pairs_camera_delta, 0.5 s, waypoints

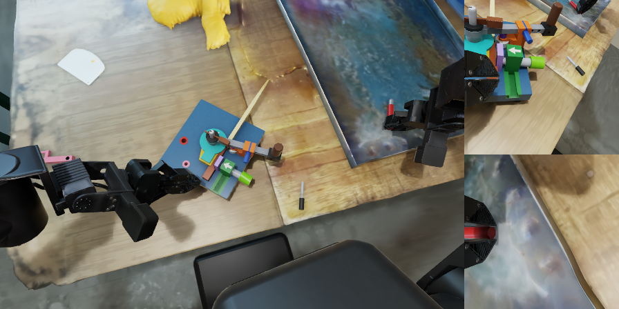R 471 -86 750, 5 6 100, -97 -22 7, 16. L -92 62 602, 66 4 75, -40 86 31, 2. Camera 709, 0 -32 -95

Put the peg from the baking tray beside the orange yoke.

R: position x=+0 y=-38 z=-110 rotation rx=+0.3 ry=+0.0 rz=-0.1 grip=-16 | L: position x=+0 y=+0 z=+0 rotation rx=+0.1 ry=+0.0 rz=+0.0
